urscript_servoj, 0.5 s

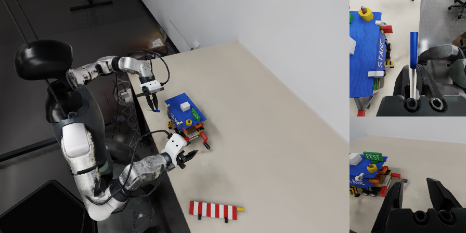R joints 1 -44 -20 -33 54 50 2, 327 -216 160, 93 23 -29, 24 -97 1, 35. L joints -62 51 -43 -9 -38 56 -61, 279 26 136, 0 -67 -74, -100 -7 6, 9. Camera 117 -545 792, 26 58 -77, 92 -40 0
servoj([0.0210, -0.7699, -0.3463, -0.5730, 0.9339, 0.8696, 0.0436]) # right
rq_move(146) # right
servoj([-1.0831, 0.8958, -0.7581, -0.1658, -0.6589, 0.9792, -1.0683]) # left
rq_move(226) # left

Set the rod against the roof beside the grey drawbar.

rq_move(144) # right
servoj([-0.9774, 0.7161, -0.4977, -0.0330, -0.8824, 0.9537, -0.9458]) # left
rq_move(255) # left
